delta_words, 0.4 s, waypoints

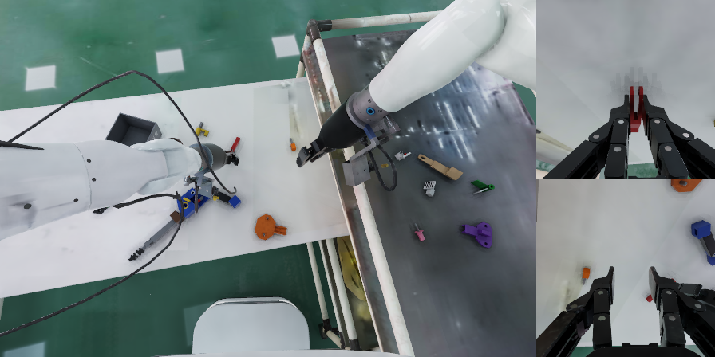R 131 617 258, -24 97 1, -86 -21 -46, 35. L -79 784 342, 22 87 44, -94 8 32, 12. Camera 809, 5 95 32, 100 -5 0

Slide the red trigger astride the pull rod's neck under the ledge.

R right 1 up 33 near 39 tipnear 17 cw 30 tipleft 18 open 5 L right 14 up 42 near 18 tipnear 19 ccw 31 tipright 14 close 12
